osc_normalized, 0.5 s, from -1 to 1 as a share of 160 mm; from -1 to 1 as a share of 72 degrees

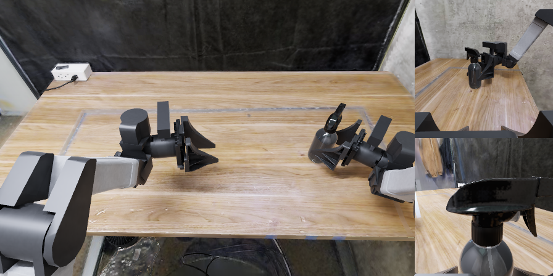R 542 -302 56, 62 78 0, 78 -62 1, 74. L 451 18 130, 14 -99 -3, -99 -14 0, 45. Camera 34 19 634, 68 2 -73, 1 -100 -2

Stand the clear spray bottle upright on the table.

[-0.187, -0.188, 0.042, 0.005, 0.005, -0.037, -1.00, 0.000, 0.000, 0.000, 0.000, 0.000, 0.000, -0.24]
